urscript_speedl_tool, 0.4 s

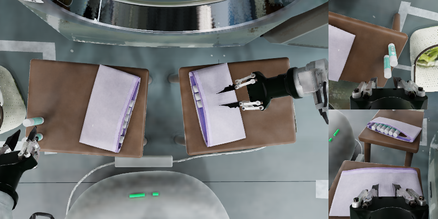R 194 668 8, -68 71 -18, -25 0 97, 30. L -276 604 -69, -10 84 53, -98 2 -21, 36. Camera 956, 6 100 -3, 100 -6 0

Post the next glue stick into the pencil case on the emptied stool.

speedl(in_tool([0.000, 0.000, 0.000, 0.00, 0.00, 0.00]), a=5) # right
rq_move(176) # right
speedl(in_tool([0.002, 0.011, 0.008, -0.01, -0.04, 0.06]), a=5) # left
rq_move(160) # left
